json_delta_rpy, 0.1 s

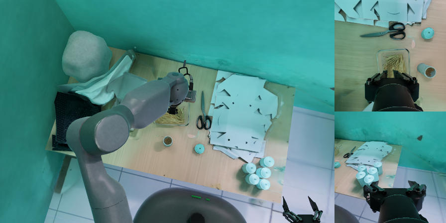R 297 -332 111, 76 22 -60, 28 -96 -1, 97. L 523 223 69, -1 -1 -100, -99 -15 1, 19. Camera 257 170 1236, 21 6 -98, 26 -97 -1

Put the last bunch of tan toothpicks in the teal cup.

{"left": {"position": {"x": -0.5, "y": -0.4, "z": 0.6}, "grip": 0.20}}
